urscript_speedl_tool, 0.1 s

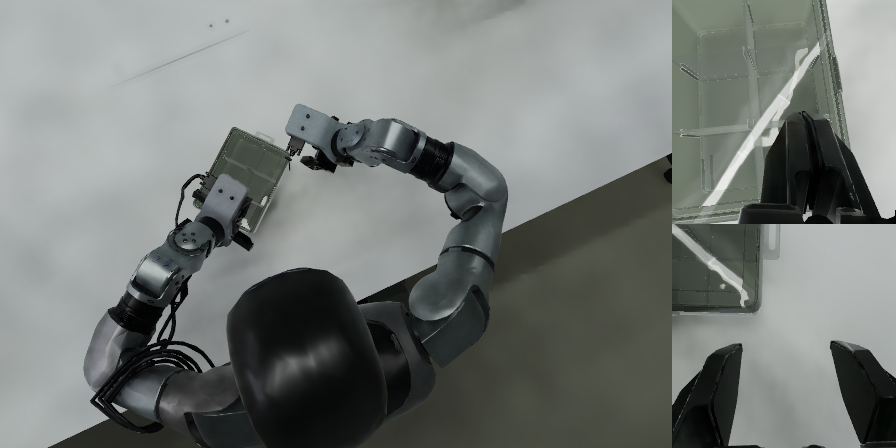R -41 768 231, -53 82 22, 40 2 92, 49. L -152 778 135, 37 75 55, 84 -1 -55, 0. Camera 846, 0 99 12, 100 0 0

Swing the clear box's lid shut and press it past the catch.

speedl(in_tool([0.000, 0.000, 0.000, 0.00, 0.00, 0.00]), a=5) # right
rq_move(100) # right
speedl(in_tool([0.005, 0.007, -0.070, -0.03, -0.01, -0.01]), a=5) # left
rq_move(130) # left
